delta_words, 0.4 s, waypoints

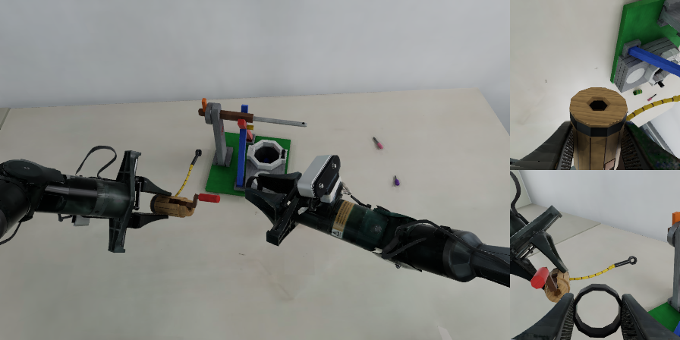R 7 474 289, -86 16 49, 51 22 83, 35. L -170 538 292, 63 72 29, 12 -46 88, 35. Camera 714, 0 83 56, 100 0 0

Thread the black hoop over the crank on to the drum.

R left 27 up 16 near 35 tipaway 2 ccw 7 tipleft 6 close 12 L tipaway 0 close 12
